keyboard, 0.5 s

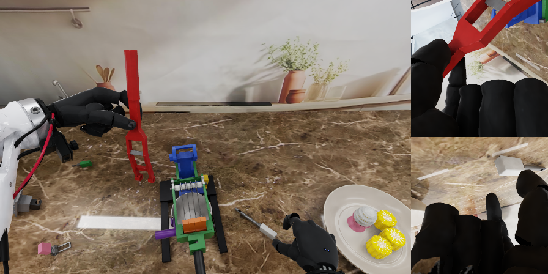R 185 573 219, -61 58 54, -65 1 -76, 31, tips 2 -126 201, 13 -164 191, -25 -133 94, -8 -135 88, 8 -125 80. L -132 304 334, 98 -5 -19, 19 42 89, 10, tips 1 140 194, 6 152 184, -23 131 94, -13 128 84, 4 124 76. Camera 625, 0 73 69, 100 0 0

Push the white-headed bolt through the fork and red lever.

R> a5 f12 w8 x1 L> x10
